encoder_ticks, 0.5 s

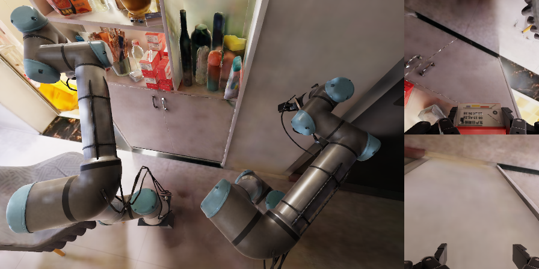R joints 45 -126 110 -95 -69 -40, 377 -362 432, 50 1 -87, 1 100 2, 87. L joints 103 -99 74 -88 -94 -5, 443 529 554, 40 2 -92, -28 95 -10, 61. Camera -191 44 1056, 56 1 -83, 2 -100 1
2560,611,3296,969,1260,1591,87,3225,920,2885,1051,975,1995,61

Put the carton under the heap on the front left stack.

2560,611,3296,969,1260,1591,87,3038,870,2860,1051,988,2112,21
